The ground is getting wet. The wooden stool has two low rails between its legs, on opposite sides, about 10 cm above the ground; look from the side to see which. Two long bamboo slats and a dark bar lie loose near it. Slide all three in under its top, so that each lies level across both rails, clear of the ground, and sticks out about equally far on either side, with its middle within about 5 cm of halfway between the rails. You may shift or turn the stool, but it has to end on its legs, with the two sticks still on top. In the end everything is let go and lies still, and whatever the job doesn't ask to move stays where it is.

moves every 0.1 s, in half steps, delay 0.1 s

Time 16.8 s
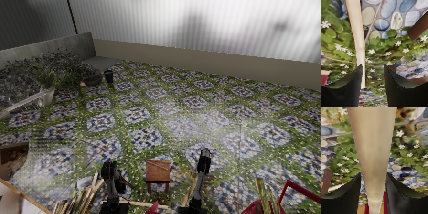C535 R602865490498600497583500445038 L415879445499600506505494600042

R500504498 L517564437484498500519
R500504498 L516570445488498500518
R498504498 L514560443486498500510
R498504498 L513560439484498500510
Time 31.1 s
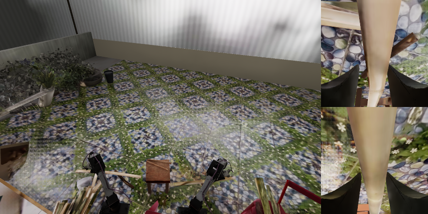C535 R631875474497600494511494401038 L351865488493600501501499600043

R522450513510514488490 L505526519494492499490
R522452513511512490490 L504526516494494499490
R522454511511510490490 L504526514496496499490
R522456513509508491490 L504526512496496499490
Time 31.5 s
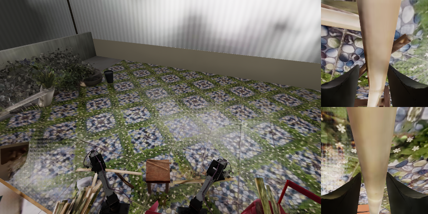C535 R631875473498600494506494400038 L351865493492600500497500600043

R522456511509508491490 L505526509493496497490
R522456511509508491490 L506526511493496497490
R520456511509508491490 L503528510495498497490
R520462511509506491490 L505526503
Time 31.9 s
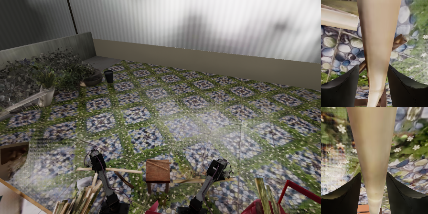C535 R632872474499600495503496400038 L351865496492600500496499600043

R513476508505504495490 L504526497493498497490
R502494500 L505526495493498497490
R497506496 L505526495
R496506499 L505526493
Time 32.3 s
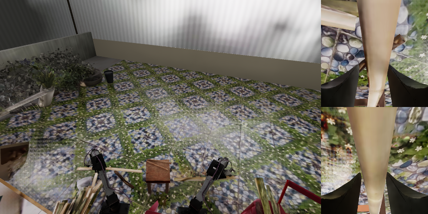C535 R634868475502600499501499400038 L351865497493600500495500600043

R496506499 L505528493
R498506498 L503524493
R498506498 L502514498
R498506498
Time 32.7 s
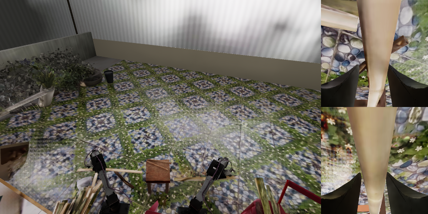C535 R634868475502600499501499400038 L352868496494600497495502600043

R498504498 L498498502
R498506498
R498506498
R498504500
R476506500 L522500499
R456508501 L544502499
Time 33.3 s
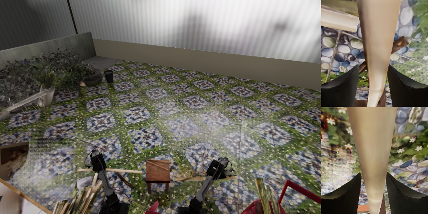C535 R634869475502600498501498400038 L352868496494600497495502600043

R429508499 L572506495
R417492511 L586496495
R420476522508498497490 L577478500504498499490
R423472524508498497490 L572468505508498501490
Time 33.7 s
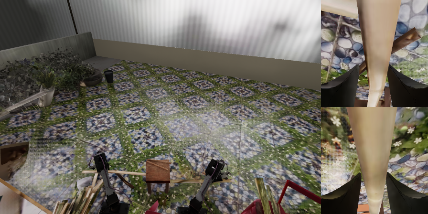C535 R621874472499600495501495400038 L366874494496600493497507600043

R422480520508500499490 L570470507510496500490
R415488515506502499490 L578476504508496499490
R411490514506502501490 L585482503506496497490
R409488514506502501490 L587482503506494497490
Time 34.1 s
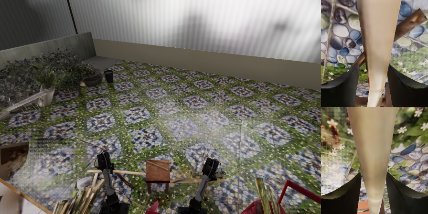C535 R608874472500600494502494400038 L378874494495600494498506600043

R411488516506502501490 L585482503508494497490
R410488518508502501490 L583480503508494497490
R407490516509502503490 L585480503507494495490
R407490514507504503490 L585482503507494495490
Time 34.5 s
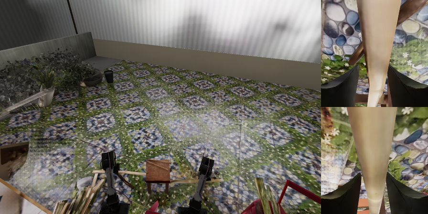C535 R596875472500600495502495400038 L390875494494600494498506600043

R405490515507504505490 L588482505507494493490
R403492515507504505490 L590482504507494493490
R405492515507504505490 L590482504509494493490
R405492515507504505490 L592482504507492491490
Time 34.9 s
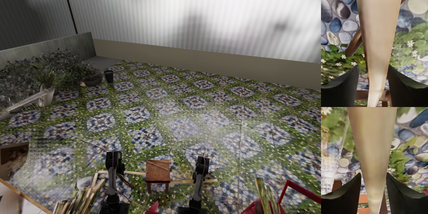C535 R582876472499600494503494400038 L404877494494600494498506600043

R405494513507504505490 L591482502507492491490
R407494512507504507490 L587484503507492491490
R405494511507504507490 L587488503505494491490
R404494509507504507490 L589490502505494491490
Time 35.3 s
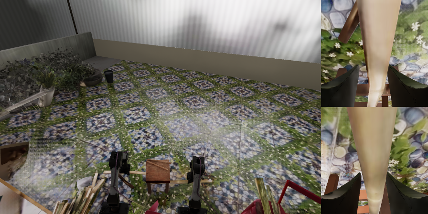C535 R568878472499600494503494400038 L418878495495600495498505600043

R412494507507504505490 L582494504505494491490
R412496504505504507490 L582500508505492491490
R409500502505504507490 L582504508503492491490
R417500501505504507490 L572508509501492492490
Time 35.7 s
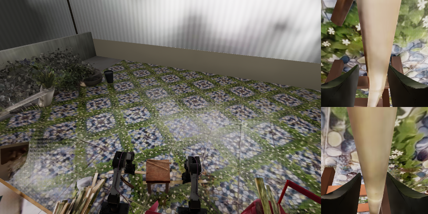C535 R554880472498600496503496400038 L433878496495600497498502600043

R415502499503504506490 L576514508501494492490
R412508495503504506490 L580516506499494492490
R420508496503504506490 L572514505499494492490
R420520490499504506490 L574518505498496490490
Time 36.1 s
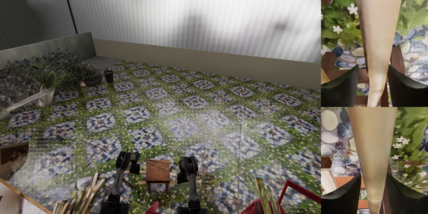C535 R543880472498600498503498400038 L444880497496600499498501600043

R421530486497504507490 L571524503497494492490
R435540488497504505490 L555532500497494492490
R452542493497504505490 L540536494497496492490
R473530494497502505514 L519526493497496494514
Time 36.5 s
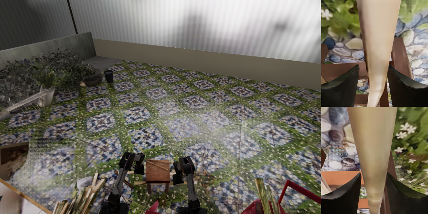C535 R533885471497600499500499400038 L454884498498600498497501600043

R479518497497498505514 L508516499497496496514
R482510499499496504513 L504506499498498498513
R484510498 L504508497
R486510500 L501510494
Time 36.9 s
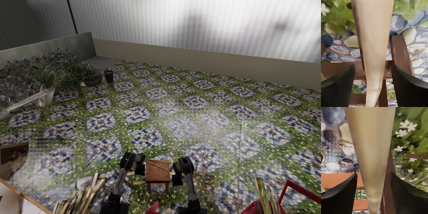C535 R532886470495600497499497400051 L455885499500600499496501600056

R486510500 L500512490
R490508502 L501510492
R519504505 L470506492
R550502507 L440506493
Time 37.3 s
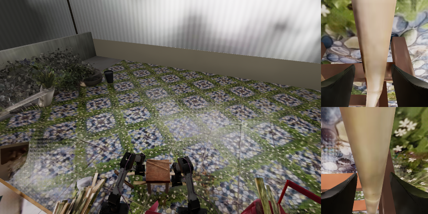C535 R530887470495600497501497400051 L455886498499600498496501600056

R571504501 L415506487
R568504498 L418500490
R569504485 L418488496
R572504481 L422480504506504497500
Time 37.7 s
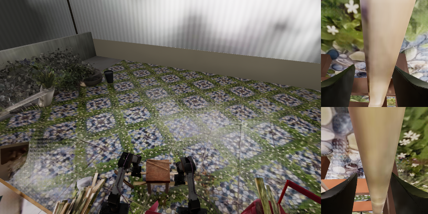C535 R538887473494600499500499400051 L445890496499600495493505600056

R578504480 L419476502506506497500
R566502482 L431470509506506497500
R548500481 L447464512508506499500
R527500480498496498460 L473464510508506499460
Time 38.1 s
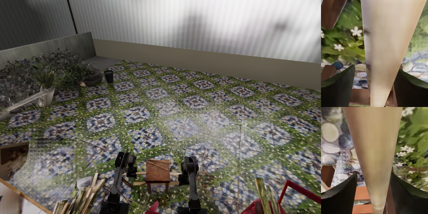C535 R549887473494600499500499400051 L432891496499600494493506600056

R515500481498496498460 L485466508508506499460
R512498484498498498463 L491468509508504499460
R512498484498498498463 L491468509508504499461
R512498484498498498463 L493468509508504499461
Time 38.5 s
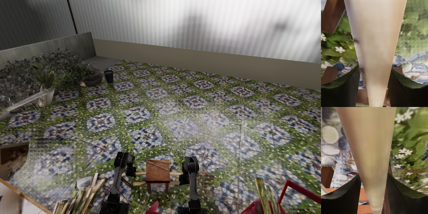C535 R550888473494600499501499400038 L432891495499600494494506600039

R487498484 L522468511508502499490
R461496484 L553470514508502499490
R440494489 L577476514506500497490
R420494492 L599480513
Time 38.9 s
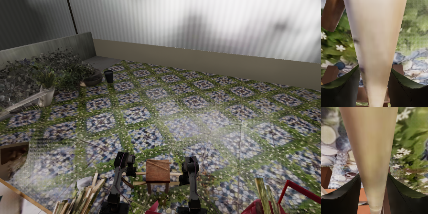C535 R548888471494600498501498400038 L434889495498600495496505600039

R422494496 L594480520505496495490
R429494497 L582486522505492495490
R433494500 L573492515501492496490
R445494500 L554500510499492496490
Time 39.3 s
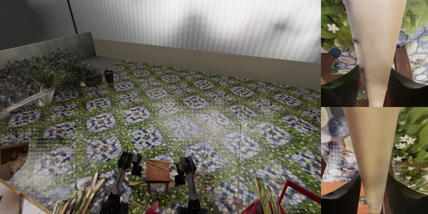C535 R537888471496600499502499400038 L448886497499600498499501600039

R460496502 L541506504500494498490
R476496502498502502517 L522514499496494499520
R482496503498502502517 L512516498496494499520
R484498502498502502515 L510516498496496499518
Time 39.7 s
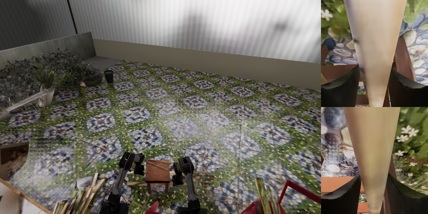C535 R532887470496600499502499400053 L454884498500600500497500600057

R486498504 L507518495496496499500
R489498506 L505518495
R491498505 L505518493
R493498505 L503518493
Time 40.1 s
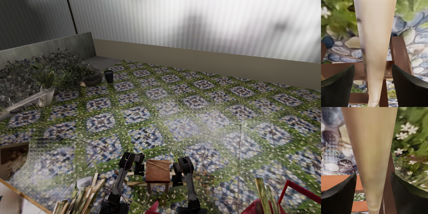C535 R531887471495600499502499400053 L454885498500600500496500600058

R500478502 L499490494
R506458501 L494460499
R524424510502500502505 L471424509500504500500
R539390528509500503505 L453392525506510499500
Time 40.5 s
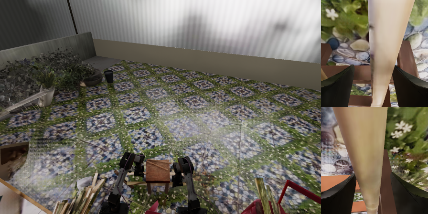C535 R532884468496600494501494400055 L453885494498600493496507600058

R557394542510498502515 L434390545512518498500
R569418554512498502513 L418406557516522498500
R574438549510496502508 L410430548514526500500
R553456530508494501500 L435452526508524501500
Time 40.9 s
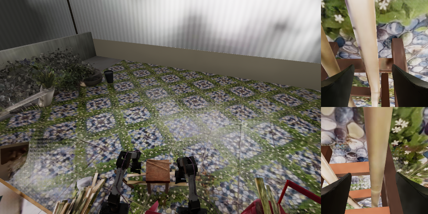C535 R542872473495600494498494400070 L442875499499600494501506600058

R552454533510494500512 L435454524509526503500
R554448538510494500512 L426452532510528502500
R568442544510494500507 L412452536511532504500
R555450540512494500500 L424456532511524504500
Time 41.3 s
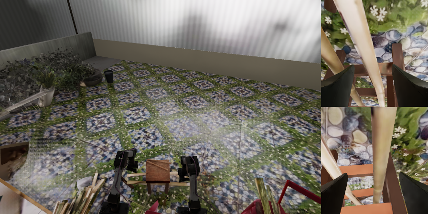C535 R548869475494600493499493400081 L435872500500600493511507599058

R541456530512494500506 L421466528511526506500
R534460523510494498506 L415474523507528507500
R536458525510496498500 L405478527507532507500
R533462527510498498500 L416484521505524507500
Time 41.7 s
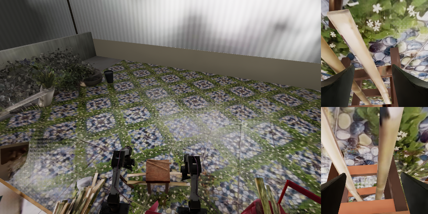C535 R554865478494600494500493400086 L424869505500600497521503598058

R523468521510496498500 L415504513502526510500
R517474516510496498500 L414522507500528510500
R514476512508498499500 L406530508500532510500
R514476512508498499500 L420520504499526508500
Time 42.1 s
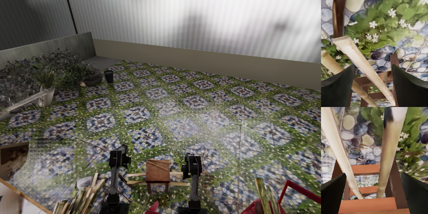C535 R556864480494600494500494400086 L412870508499600499533501594058

R514476512508498499500 L420524508499526508500
R512478512508498499500 L419532514502528510500
R507484509506500499500 L413544513502530510500
R503494504 L426534503499522508500
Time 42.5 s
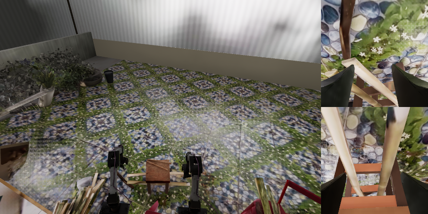C535 R557861481494600497501497400086 L403874511498600500542501591058

L426538507499522508500
L425542516503524510500
L419552514502528510500
L432542502499522508500
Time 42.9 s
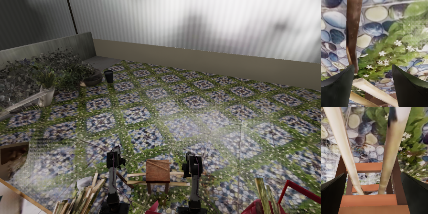C535 R557861481494600498501498400086 L395881513497600501551500586058

L432542502499522508500
L435538510502520510500
L435540512503520510500
L440538505501518508500
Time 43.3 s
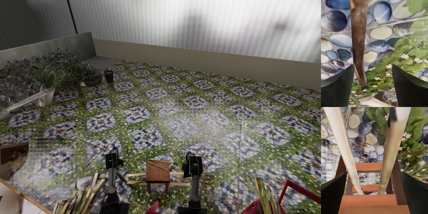C535 R557861481494600498501498400086 L386889515497600502559500581058

L446530502499516508500
L452522501501512508500
L458518500499510508500
L461516498499510506500
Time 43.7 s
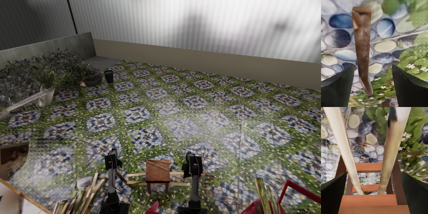C535 R557861481494600498501498400086 L383893516496600503563500577058

L461516498499508506500
L463514494499508506500
L463514494499506506500
L463514494497506507500
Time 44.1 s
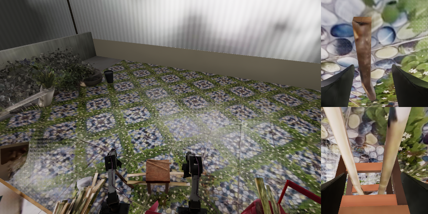C535 R557861481494600498501498400086 L380896517496600504566500575058

L467510495497504507500
L470508492497504507500
L472504492499502506500
L474502492
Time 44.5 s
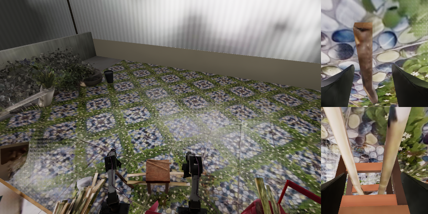C535 R557861481494600498501498400086 L379897518496600505567499574058

L476502490
L474502488
L478502489
L487502492
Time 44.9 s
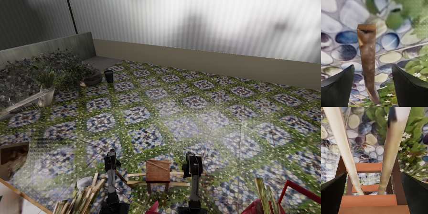C535 R557861481494600498501498400086 L377897517494600504567501574058

L495502495
hold
hold
L502496502
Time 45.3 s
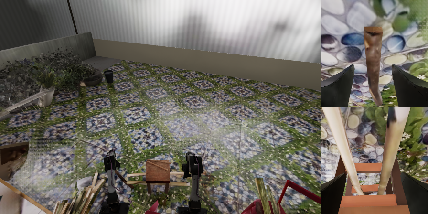C535 R557861481494600498501498400086 L376898516493600503568502574058

L503496504
L503494504
L501494504
L501494504
L501494504
L501494504
L498508502
L498520502500498498500
L498536498
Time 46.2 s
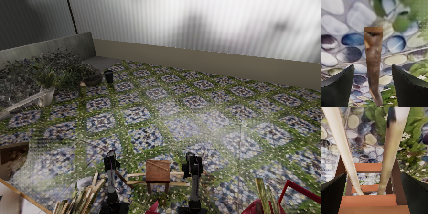C535 R557861481494600498501498400086 L376898516493600504568502574058

L497550496
L500552490
L498552490495496497500
L497544494
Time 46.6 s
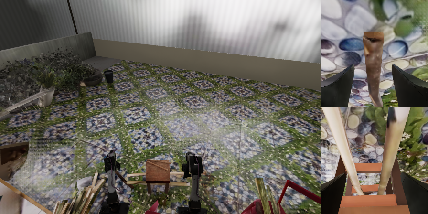C535 R557861481494600498501498400086 L376903515493600503568502574058

L495540497
L497536492
L497534494
L497534494
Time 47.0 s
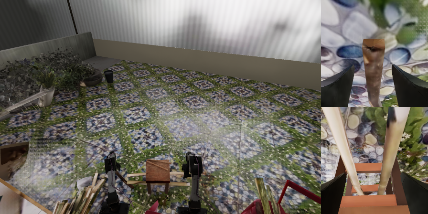C535 R557861481494600498501498400086 L375907515493600503568503574058

L497528496
L499528494
L499528494
L497528494
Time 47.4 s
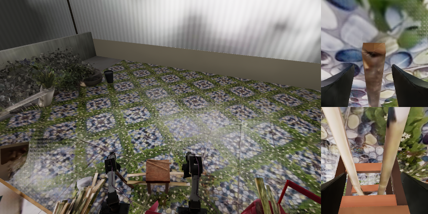C535 R557861481494600498501498400086 L375909515493600503568503574058

L497528496
L499524494
L499520494
L501518492
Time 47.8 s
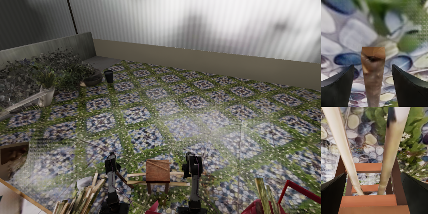C535 R557861481494600498501498400086 L375910516493600503567502574058

L499518492
L501518492
L501516492
L501516492
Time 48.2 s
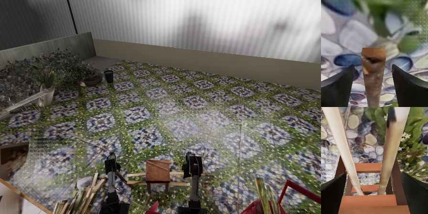C535 R557861481494600498501498400086 L375910516493600503567502574058

L501514492
L501514492
L501514492
L501514492
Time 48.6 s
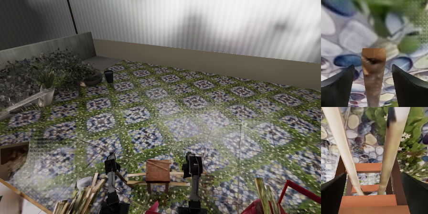C535 R557861481494600498501498400086 L375910516495600503567501574058

L501514492
L501514492
L501514492
L501512492
L501512492
L501506492
L501500492
L501502492498498500460
L501502492498498500460
L500502488496500501460
